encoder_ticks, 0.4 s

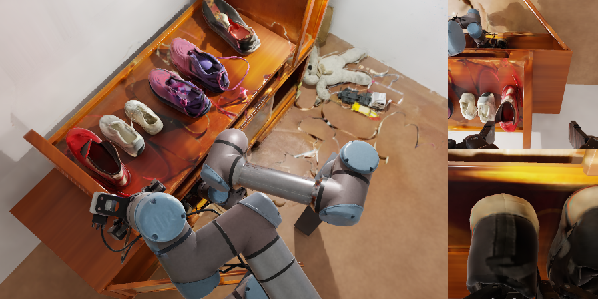R joints 106 15 82 -226 -100 11, 561 -2 102, 65 0 -76, -2 100 -1, 13. L joints 72 -127 111 -102 -82 -15, 367 311 1001, 49 -1 -87, 0 100 -1, 88. Camera 45 376 1871, 25 -33 -91, -79 -61 0
3248,2218,2980,-525,914,2177,13,2871,599,3315,889,1114,1877,88

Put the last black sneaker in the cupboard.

3239,2214,2951,-434,931,2181,40,2871,599,3315,889,1114,1877,88
